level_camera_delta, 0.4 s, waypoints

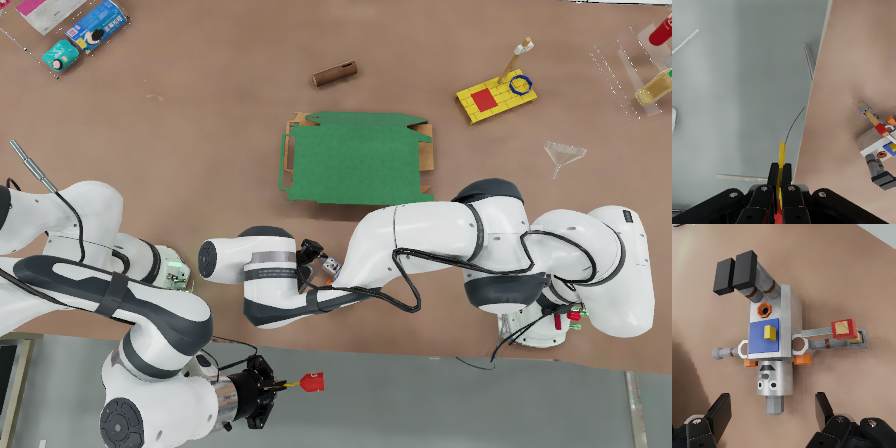R -46 1010 162, 52 85 10, -55 42 -72, 76. L -109 856 -105, 44 90 3, -7 0 100, 6. Camera 1114, 1 96 26, 100 -1 0

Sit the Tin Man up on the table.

R543573514501501500501 L500500498500500500495
